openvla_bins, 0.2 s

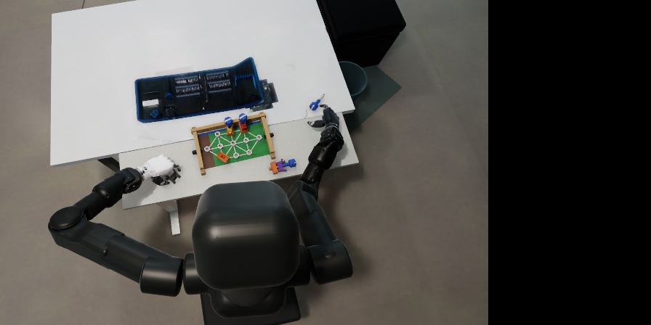R 295 -198 1222, -58 -28 76, 58 -80 15, 81, tips -34 71 169, -36 165 177, -33 94 115, -52 95 113, -70 99 108. L -290 58 1179, 30 45 84, 63 -75 19, 57, tips 3 81 166, 5 156 179, 14 99 112, 32 102 111, 50 107 111. Camera 1151, -1 -31 -95

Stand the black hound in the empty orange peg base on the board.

128 128 128 128 128 128 255 128 128 128 128 128 128 128 128 128 128 128 128 128 128 128 128 127 129 126 129 127 140 128 128 128 128 126 128 128 128 128 128 128 128 128 128 128
